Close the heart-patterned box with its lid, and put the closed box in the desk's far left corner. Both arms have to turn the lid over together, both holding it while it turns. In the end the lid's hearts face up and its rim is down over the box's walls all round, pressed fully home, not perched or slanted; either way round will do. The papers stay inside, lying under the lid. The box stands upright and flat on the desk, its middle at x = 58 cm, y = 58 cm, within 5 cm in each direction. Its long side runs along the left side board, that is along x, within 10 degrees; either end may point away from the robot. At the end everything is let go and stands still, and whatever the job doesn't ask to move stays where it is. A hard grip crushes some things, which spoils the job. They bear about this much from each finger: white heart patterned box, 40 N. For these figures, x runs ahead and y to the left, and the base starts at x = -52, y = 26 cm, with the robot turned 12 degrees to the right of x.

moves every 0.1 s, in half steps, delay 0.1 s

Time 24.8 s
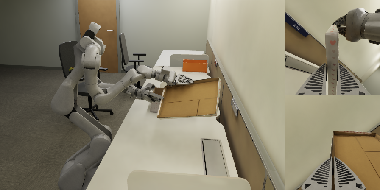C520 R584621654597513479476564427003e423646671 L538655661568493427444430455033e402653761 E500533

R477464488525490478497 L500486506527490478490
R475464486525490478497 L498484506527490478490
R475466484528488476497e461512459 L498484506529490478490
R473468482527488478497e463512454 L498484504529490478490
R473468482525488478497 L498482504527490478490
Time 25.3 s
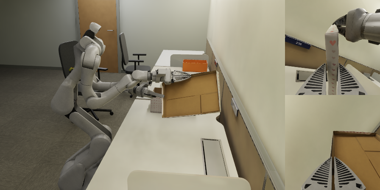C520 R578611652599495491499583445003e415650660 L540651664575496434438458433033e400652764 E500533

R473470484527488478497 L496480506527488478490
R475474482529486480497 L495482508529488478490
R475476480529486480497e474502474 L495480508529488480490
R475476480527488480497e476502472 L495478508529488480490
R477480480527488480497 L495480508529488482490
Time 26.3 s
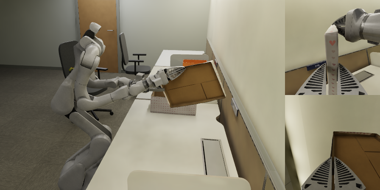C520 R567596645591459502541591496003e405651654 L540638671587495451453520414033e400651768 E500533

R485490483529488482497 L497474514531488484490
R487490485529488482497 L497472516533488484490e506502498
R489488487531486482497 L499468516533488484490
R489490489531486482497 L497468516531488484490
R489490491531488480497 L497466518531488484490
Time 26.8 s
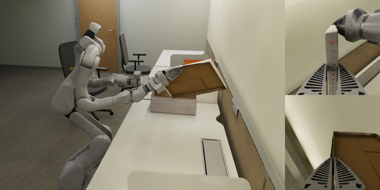C520 R563592639582443497555578530003e408651653 L539629676591493460470555422033e402651769 E500533

R490492493531488482497e520504497 L497466520533488484490
R494494496531488482497e520504495 L499464520533490484490
R494494498531488482497 L499464522533490484490
R496494502533488482497 L497460522533490484490
R496496502533488482497 L497460522533490484490
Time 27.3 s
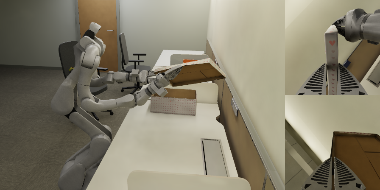C520 R561590637573433487562556556003e413652654 L538619681594489467488579440033e407652770 E500533

R498496504533490482497 L497460522533490484490
R497496508535490484497 L496458524533490486490
R497496512535490484497e528500508 L496456526533492486490
R497496512533492484497e528502500 L496458524531492486490
R501496510517496489497 L497474514519496491490
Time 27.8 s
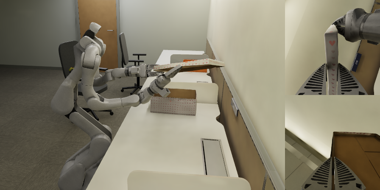C520 R560590637565430472562528573003e419651659 L537609686594485470504593464033e411651773 E500533

R501496510515496491497 L497478512514498495490
R499498512517496491497 L497476514518496493490
R499496510516496493497e516500499 L497476512516496493490e501498508
R499496508514496493497e513504489 L499482508512498495490
R498498506508498495497 L498486506510500497490
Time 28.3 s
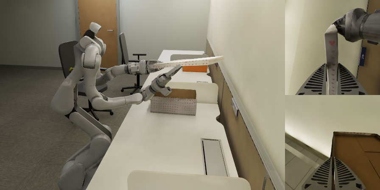C520 R560590639561430461561510579003e424651661 L536601690594483472513598482033e414650776 E500533

R500498506506498496497 L498490504508500497490
R500498504508498497497 L498490502508500497490
R500498504508498497497 L500492502506500498490
R500498506506498496497e511502491 L500492504506500498490
R498498506506498496497e511504487 L498492504506498498490
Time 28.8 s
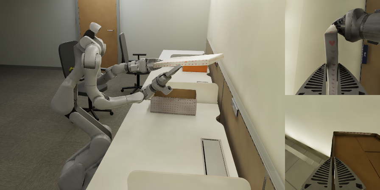C520 R560590640559431458560503580003e426651661 L536599692594482471515598488033e415650778 E500533

R500498504504500496497 L498492502506498498490
hold
hold
hold
hold
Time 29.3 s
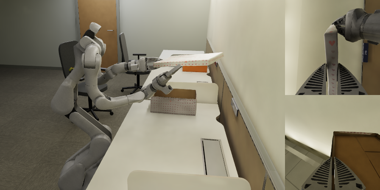C520 R560590641558431456560500580003e427651660 L536597692594482472516598492033e415649778 E500533

R498498502500500500537
R498498502500500500537
R500500500500500500525
hold
hold
hold
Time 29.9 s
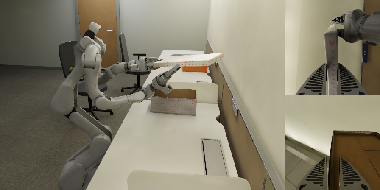C520 R560589641558431456560499580038e427651660 L536598692594482471516598492033e415649778 E500533

hold
R498518504
R495534508
R493554512
R491566511
R486572501498500506500 L499506522500498502490
R483572491495498512500 L497514542502494504490
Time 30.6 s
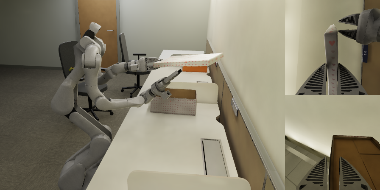C520 R558601643558432456560500580038e426651659 L536598693594482471516598492033e415649779 E500533

R480560471488498525500e416500493 L497530572501488508490
R479546451486500537500e384496489 L496542588501484510490
R472546444485502543513 L493554602503482512490
R472550442483500543513 L491560610503482512490
R472552440483500541530 L489566614503482514490e436452554
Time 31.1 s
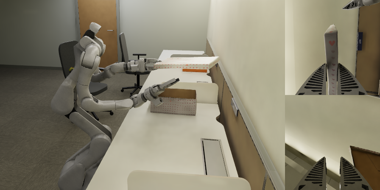C520 R554613635575445464555524580047e406650655 L535605713598489483511599496033e407643789 E500533

R472552442483500541525 L489570612503482514490e437448550
R472552444485500541535 L487576605501484514490
R471550446485502541525 L487578605503486512490
R475544452486502535527 L487578605503486510490
R479536459488500529517 L487582603503486510490e461436540
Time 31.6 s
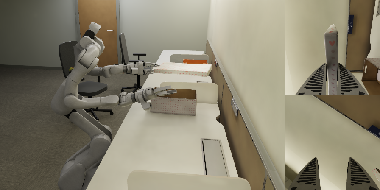C520 R548624622591470471541552575098e385644648 L533621741600498497502600499033e395630803 E500533

R484528469490500523517 L489588604503488512490e458440529
R488522475493500518511 L488592599503488512490
R493512484495500510506 L484598589503490510490
R495506492e495496508 L486598587501492510490
R496504494e499498510 L488600587501492508490
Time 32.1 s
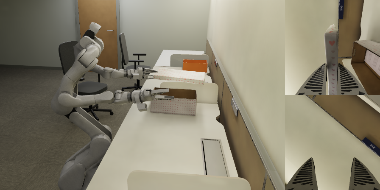C520 R546629617595482473532562571118e378641646 L532641768600504508495600501033e387617809 E500533

R498502496 L488600585501492508490
R498502496 L491594578501492508490
R498502496 L492584570502494506490
L495564554
L495548542500496502490
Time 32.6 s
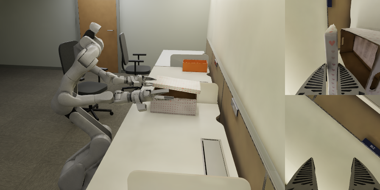C520 R545630617595482473532562571118e378640647 L530663787598510515490599502033e382614809 E500533

L499526522
L499510508
hold
hold
hold
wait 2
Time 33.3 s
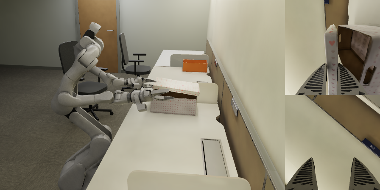C520 R545630616595482473532563571118e378640647 L529667791598510516489599502033e382615808 E500533

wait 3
L500516500502502502490
L500532502504504504490
L502536500
L502532498
L502524500
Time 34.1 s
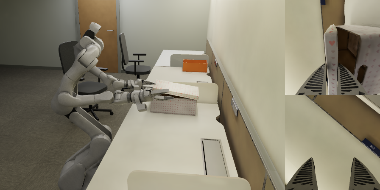C520 R545630616595482473532563571118e378640647 L529674791598512515487599504033e383616808 E500533

L502520502
L492512501
L482504503
L474504504
L472506506
